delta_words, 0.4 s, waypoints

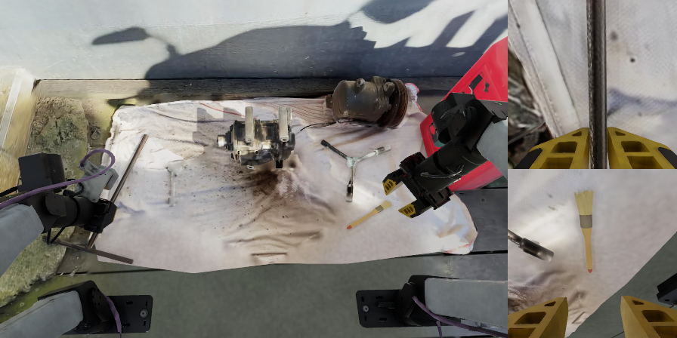R 291 609 198, -27 95 -16, 49 0 -87, 36. L -337 695 199, 10 95 29, 96 -1 -29, 11. Camera 710, 0 92 40, 100 0 0

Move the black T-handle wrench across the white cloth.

R tipaway 0 open 1 L left 5 up 45 tipaway 1 cw 28 close 11
